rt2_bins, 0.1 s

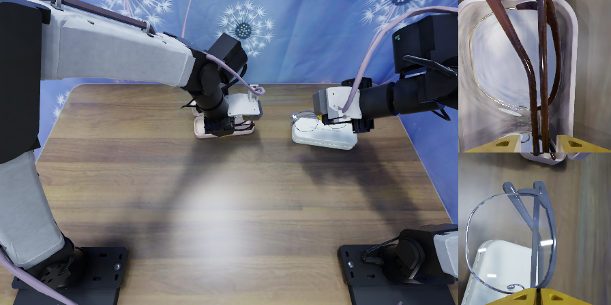R 290 -195 123, 39 53 -75, 85 10 51, 1. L 326 16 31, 18 -24 -95, -98 -13 -16, 17. Camera -14 12 498, 48 -1 -87, -1 -100 0

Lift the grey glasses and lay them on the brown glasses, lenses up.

0 128 128 128 128 128 128 255 128 128 128 128 128 128 208
